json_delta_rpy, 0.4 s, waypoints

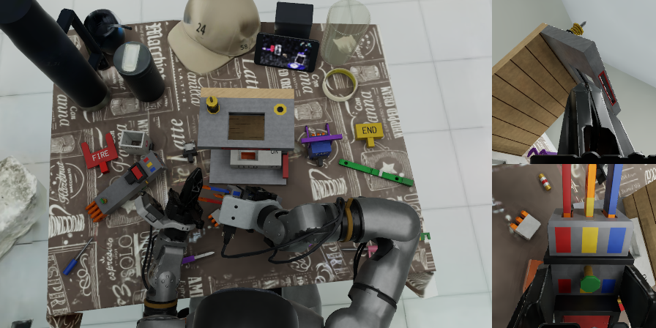R 240 18 120, 45 43 -78, 89 -27 36, 44. L 275 105 197, 80 -36 48, -60 -39 70, 0. Camera 103 1 873, 27 2 -96, 1 -100 -2

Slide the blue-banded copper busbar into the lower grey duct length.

{"right": {"position": {"x": -0.4, "y": -0.3, "z": 0.0}, "rotation": {"roll": 0.2, "pitch": 0.0, "yaw": 0.2}, "grip": 0.00}, "left": {"position": {"x": -1.9, "y": -23.3, "z": -14.3}, "rotation": {"roll": 0.5, "pitch": 0.2, "yaw": -0.5}}}
